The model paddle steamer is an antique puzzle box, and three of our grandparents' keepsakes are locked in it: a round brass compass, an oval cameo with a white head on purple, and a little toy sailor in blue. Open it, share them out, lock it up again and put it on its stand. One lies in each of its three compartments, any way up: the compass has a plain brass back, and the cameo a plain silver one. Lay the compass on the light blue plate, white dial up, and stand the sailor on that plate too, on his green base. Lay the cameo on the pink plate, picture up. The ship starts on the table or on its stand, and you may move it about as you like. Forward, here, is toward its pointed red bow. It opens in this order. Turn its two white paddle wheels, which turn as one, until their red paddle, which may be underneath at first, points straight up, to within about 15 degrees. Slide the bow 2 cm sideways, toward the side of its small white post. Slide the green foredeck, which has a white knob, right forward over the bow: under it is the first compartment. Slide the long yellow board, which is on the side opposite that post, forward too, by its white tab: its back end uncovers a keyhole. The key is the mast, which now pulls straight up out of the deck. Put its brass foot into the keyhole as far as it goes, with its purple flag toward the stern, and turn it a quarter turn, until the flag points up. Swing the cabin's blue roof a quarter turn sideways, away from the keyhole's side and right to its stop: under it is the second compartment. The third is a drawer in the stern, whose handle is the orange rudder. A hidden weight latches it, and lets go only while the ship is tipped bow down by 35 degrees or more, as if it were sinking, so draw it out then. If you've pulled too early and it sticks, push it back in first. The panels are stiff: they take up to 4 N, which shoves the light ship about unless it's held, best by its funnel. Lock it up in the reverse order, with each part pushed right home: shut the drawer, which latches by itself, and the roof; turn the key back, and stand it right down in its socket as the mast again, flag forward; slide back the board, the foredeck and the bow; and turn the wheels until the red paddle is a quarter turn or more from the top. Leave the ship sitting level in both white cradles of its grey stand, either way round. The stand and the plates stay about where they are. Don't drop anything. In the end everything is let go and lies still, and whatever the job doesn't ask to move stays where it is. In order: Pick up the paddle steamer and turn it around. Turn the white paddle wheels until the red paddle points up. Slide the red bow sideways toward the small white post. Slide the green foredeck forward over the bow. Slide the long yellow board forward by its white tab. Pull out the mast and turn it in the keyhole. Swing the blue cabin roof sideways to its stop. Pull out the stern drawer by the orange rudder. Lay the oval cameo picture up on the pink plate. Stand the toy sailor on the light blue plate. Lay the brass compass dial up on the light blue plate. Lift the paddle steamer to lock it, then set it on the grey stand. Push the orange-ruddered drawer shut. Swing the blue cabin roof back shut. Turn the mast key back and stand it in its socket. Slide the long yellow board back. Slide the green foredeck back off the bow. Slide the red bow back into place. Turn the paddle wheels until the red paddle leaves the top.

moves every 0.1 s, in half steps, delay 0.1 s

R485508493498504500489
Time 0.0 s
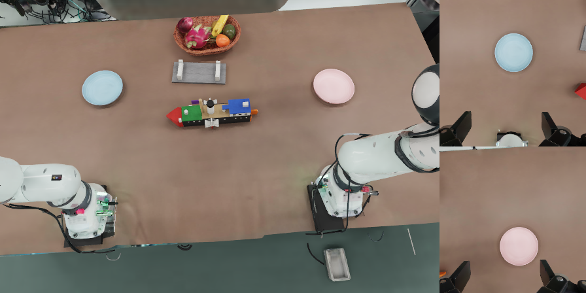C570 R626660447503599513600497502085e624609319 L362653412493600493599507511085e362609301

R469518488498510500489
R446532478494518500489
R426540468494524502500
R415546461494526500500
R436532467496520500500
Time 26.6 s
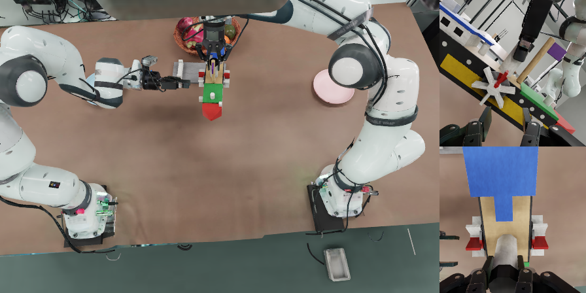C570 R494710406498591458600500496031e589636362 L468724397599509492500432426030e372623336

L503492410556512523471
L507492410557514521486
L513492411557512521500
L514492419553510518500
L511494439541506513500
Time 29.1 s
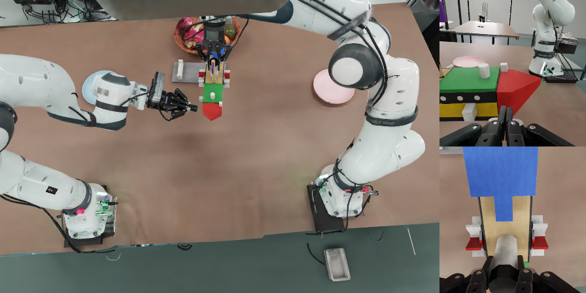C570 R494710406498591458600500496031e589636362 L477722370594534492496488401000e373611308

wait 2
L508502501
L516502501
L532504499
L544504499
L544504501
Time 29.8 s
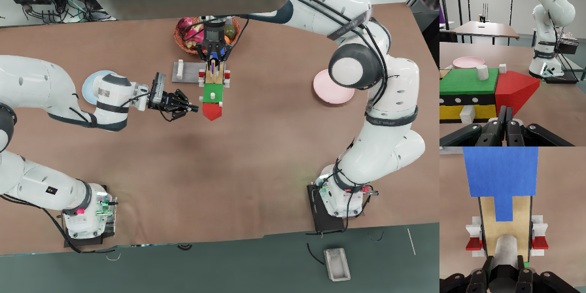C570 R494710406498591458600500496031e589636362 L479722369594534493496488401000e373611308

L544506505498500502500
L541508511
L539510513
L539510513
R494498500 L541508513
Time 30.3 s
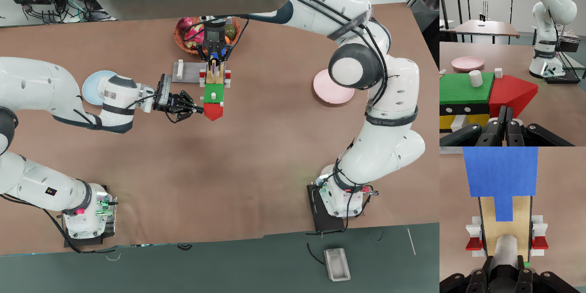C570 R495711406500591458600499497031e589636362 L483721368593535493497489401000e374611307

R492496499 L543508511
R490496499 L545508510
R490496499 L543506509
R490496499 L537508511
R490496499 L531508510
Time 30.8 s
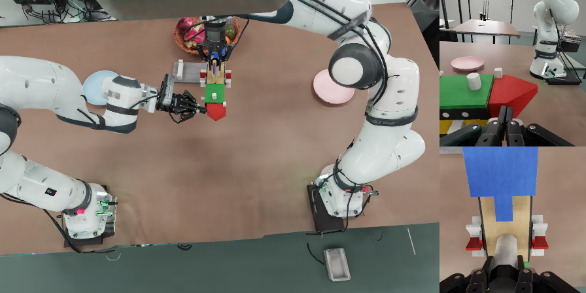C570 R495711406500591458600499497031e590636362 L486721368593535493497489401000e375612309

R492496499 L527508512
R492496499 L525508512
R494496500 L525508512
R496496500 L523506512
R496496498 L517506509
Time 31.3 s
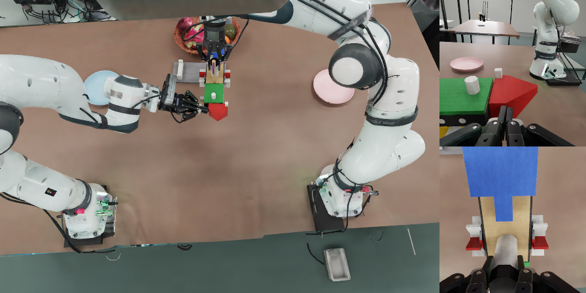C570 R494711406499591459600500497031e590636362 L488722368593535493497488401000e376612311

R496498498 L511502507
R496498496 L508496505
R494498496 L504492502
R494498494 L502490500
R494498494 L500488500
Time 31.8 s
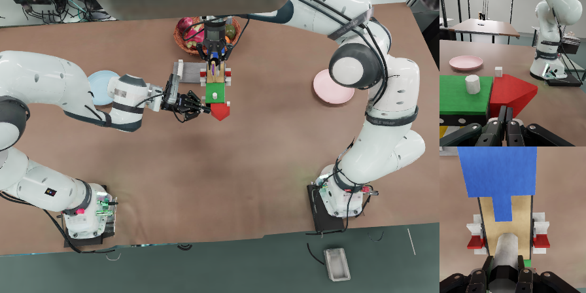C570 R494711407499591459600500496031e590636362 L489724369593535492497487401000e377613314

R494498494 L500488500
R494498494 L482488501504500498500
R494498494 L462488503506498494500
R494498494 L433488507509496493500
R494498494 L405486509511494489500
R500498494 L395484506511494487500
R510502499 L417458515511494489540
R514504499 L443434530509494493540
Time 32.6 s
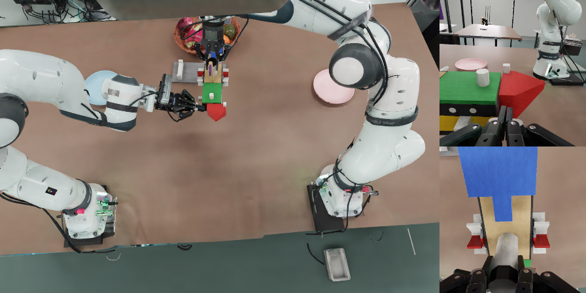C570 R492710406496591459600502494031e590636362 L481725373595531496499490400001e375613313

R514504499 L477410540506498494540
R512504501 L497398542504500496540
R510504503 L498418530502502500532
R508502505 L489444515500504502519
R504502504 L480474500500504504507
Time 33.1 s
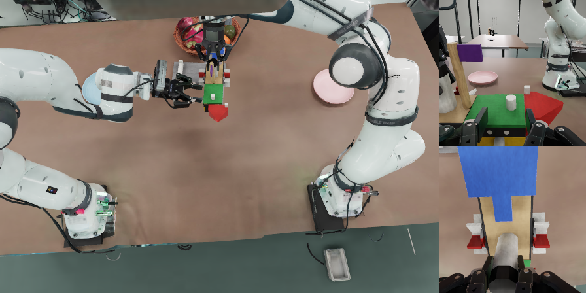C570 R493710405498591458600500494031e590636362 L483711382596527500501495400056e373612311

R502502504 L477490490498504506500
L495504486498502506500
L517510485498502506500
L543518485498502506500
L565524489
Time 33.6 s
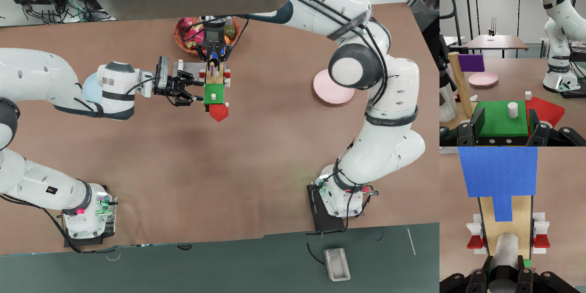C570 R494711405498591458600500496031e589636362 L487711381596528499500495400057e375612312

L561524495
L548522500
L524516504
L501508508
L489502507
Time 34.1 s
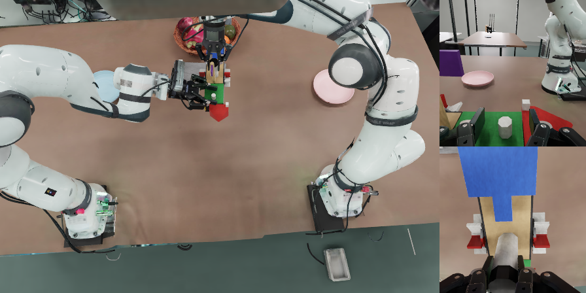C570 R494710406498591458600500496031e589636362 L498715380596529497500492400057e379615317

L484498505
L482496503
L482496501
L482496501504500500460
L482494499502500500460
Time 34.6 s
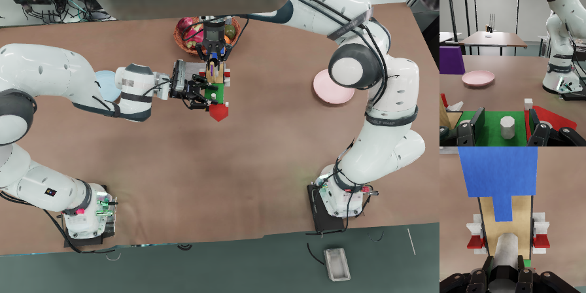C570 R494710406498591458600500496031e589636362 L498715381596529498500493400056e379615318

L484494497502500500460
L487494493502500500460
L491494491500502500474
R500502496 L492494495500500500484
R502502496 L494496498500500500484
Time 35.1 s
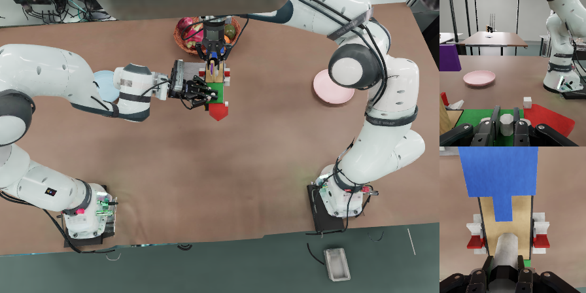C570 R493710406498591459600500496031e589636362 L496715381596529498500494400016e379615317

R504502498 L496496500500500500484
R506502500 L498496500
R508504501 L498496502
R508504501 L498496502
R508504501 L498496502
R508504501 L499496492
R508504501 L499496482
R506504500 L499494456
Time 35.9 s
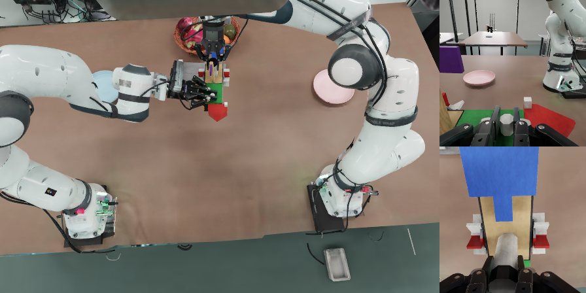C570 R493710406498591459600500496031e589636362 L496715380596529498500494400016e378614315

R506502500 L499494432
R506502502 L499494410
R504504504 L500496402
R502504506 L499500416
R502502506 L498502428
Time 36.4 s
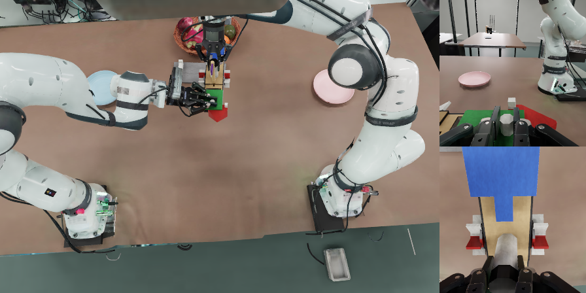C570 R494710405499591458600499497031e589636362 L496713370596528498501492400017e377612309

R502502506 L499504440
R502502506 L500506448
R502502506 L502506452
R502502506 L501506456
R502502506 L501508462
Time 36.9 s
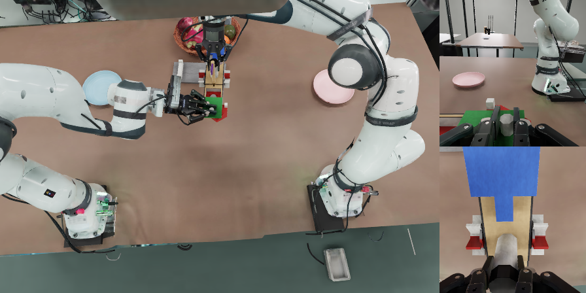C570 R494710405499591458600499497031e589636362 L495712363596528498500492400017e375611304

R502502506 L503508464
R502502506 L503508464
R502502506 L503508464
R502502506 L503508466
R502502506 L502510470
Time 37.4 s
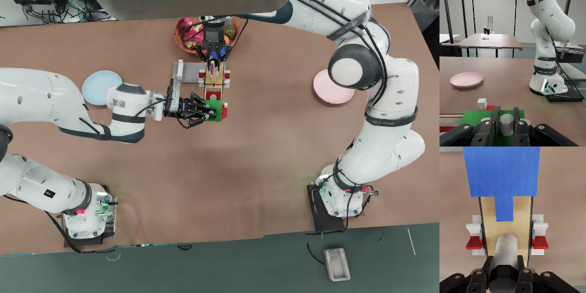C570 R494710405499591458600499496031e589636362 L495712360596528498500492400017e375610302

R502502506 L504510474
R501504508 L504510476
R501504508 L504510478
R501504508 L504510478
R501504508 L504510478
R501504508 L504510478
R501504508 L504510478
R501504508 L501510482502504504540
R501504508 L497508488500504504540
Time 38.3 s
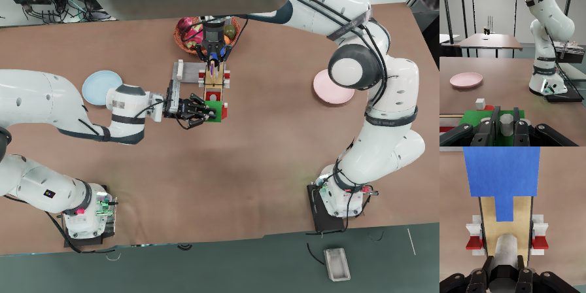C570 R494710405499591458600499497031e589636362 L495712359596527498501493400017e374610301

R501504508 L493506491498506506540
R497502508 L490504497496508506531
R490500501 L476498500496508506519
R486498497 L464492501494506504507
R484498495 L442486501494506504500
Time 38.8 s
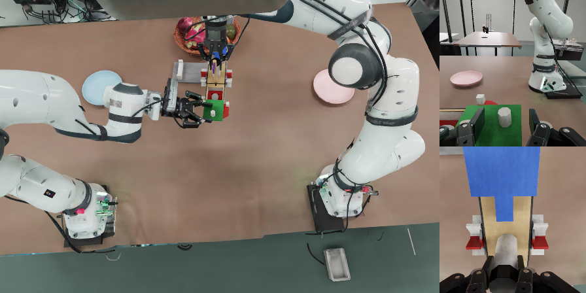C570 R496711406499590457600498495031e590636362 L491711361596529497499493400057e373610299

R486498497 L426484502494506504500
R490500497 L436486499494506504500
R494500500 L449502514494504502500
L464520529494504502500
L472540548494506502500
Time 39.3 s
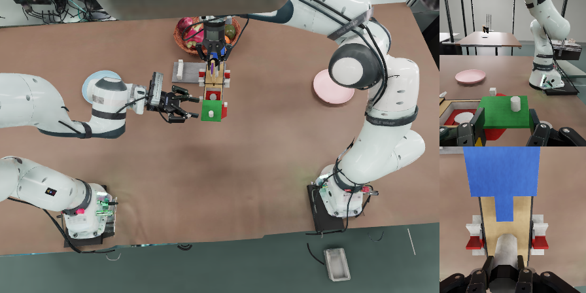C570 R494710406498591458600500496031e590636362 L479709365596529497499493400057e369609295

L477554564494506504500
L484564573494506502500
L492572582494506502500
L495574586496508500500
L505564569498508500500
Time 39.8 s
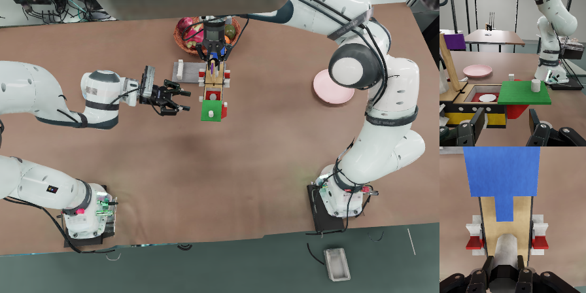C570 R494710406498591458600500496030e589636362 L471715376595530497500491400057e370610303

L510556555498508500500
L513548541498508502500
L516536525500508502500
L517528515500508502500
L525526508500508500500
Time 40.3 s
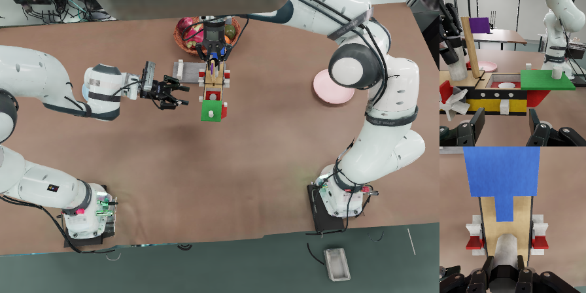C570 R494710406498591458600500496030e589636362 L470720383595530497500490400057e371612313

L534528505500508500500
L558536503500508500500
L580544500500508502500
L586546501500506502500
L582546504
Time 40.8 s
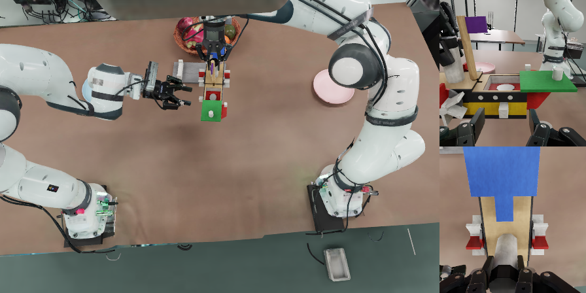C570 R494710406498591458600500496030e589636362 L474721382595529495498490401057e373613315

L563542509
L545536510
L533530513
L529528510
L529526510
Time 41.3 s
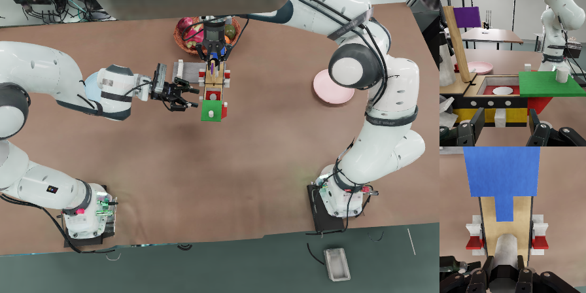C570 R494710406498591458600500496030e589636362 L479723382595530494497490401057e375615319

L527526510
L525526508500502502460
L520522504498502500460
L512516503498500500460
L504508502498500500460
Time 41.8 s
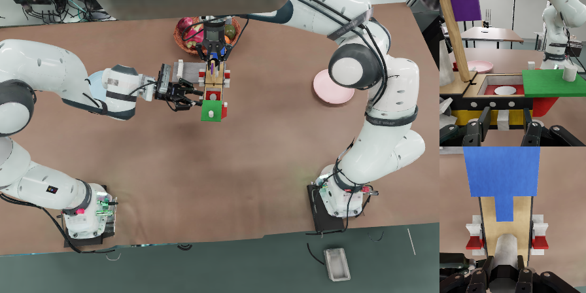C570 R494711406499591458600500496031e589636362 L482726383595530494497490401027e376616322

L500500500500500500474
R496498498 L496496494500502500484
R496496498 L496494494500502500486
R496496498 L496494494500502500486
R496496498 L496494494500502500486
R496496498 L496494494
R496496498 L496494494
R496496498 L496494494
R496496498 L496494494
R496496498 L497494486
R496496498 L496492480
R496498498 L495492463
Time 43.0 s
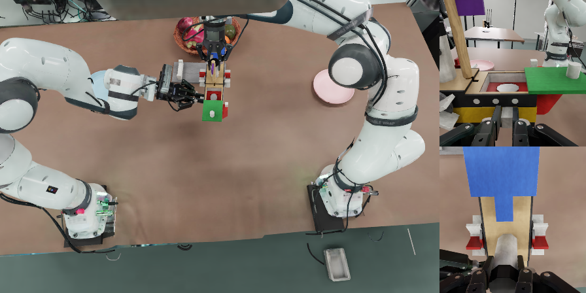C570 R494711406499591458600500496031e589636362 L483727384595530494497490401014e377616323

L496490448
L497490434
R502500504 L500490426
R504500506 L501492432
R504500506 L501492438
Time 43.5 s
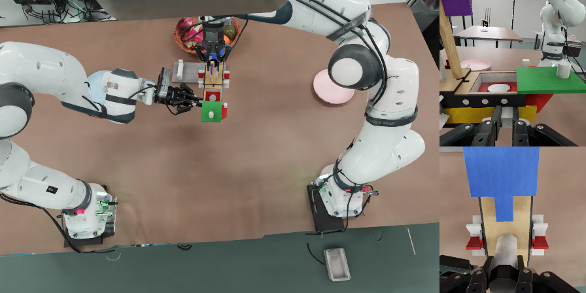C570 R493710405499591458600500497031e589636362 L482726377595531494497489401014e376615319

R504500506 L502494446
R504500506 L504496452
R504500506 L503496456
R504500506 L503498456
R505502508 L504500452
